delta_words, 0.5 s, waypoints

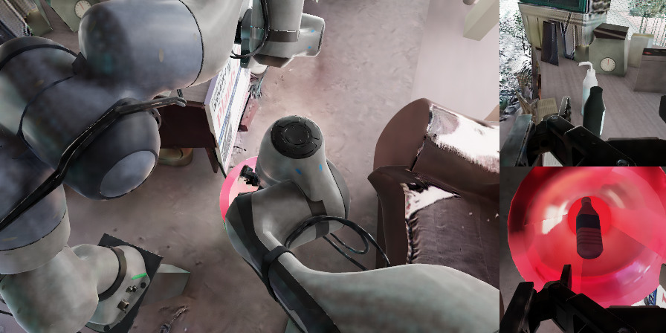R 44 671 193, -5 100 6, -95 -7 30, 88. L -156 525 603, -90 20 39, 38 -7 92, 88. Camera 1041, 0 93 36, 100 0 0

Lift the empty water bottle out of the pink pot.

R right 1 away 10 tipaway 1 cw 1 tipright 1 close 1 L left 2 up 11 near 5 tipnear 2 ccw 1
